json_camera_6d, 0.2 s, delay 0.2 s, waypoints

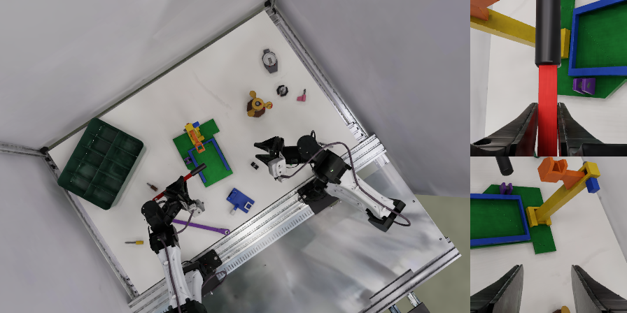R 76 -18 1133, -95 3 30, -17 -88 -44, 40. L -187 90 1244, 51 -74 44, 42 66 62, 14. Camera 1425, 0 -8 -100
{"right": {"position": [0.076, -0.018, 1.133], "rotation": [-0.246, 0.469, -0.848, -0.167, -0.882, -0.440], "gripper": 0.040}, "left": {"position": [-0.187, 0.090, 1.244], "rotation": [0.754, 0.128, -0.645, 0.420, 0.661, 0.622], "gripper": 0.014}}

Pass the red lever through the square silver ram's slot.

{"right": {"position": [0.076, -0.016, 1.147], "rotation": [-0.271, 0.456, -0.848, -0.192, -0.888, -0.417], "gripper": 0.039}, "left": {"position": [-0.145, 0.053, 1.206], "rotation": [0.816, 0.348, -0.461, 0.223, 0.546, 0.807], "gripper": 0.000}}
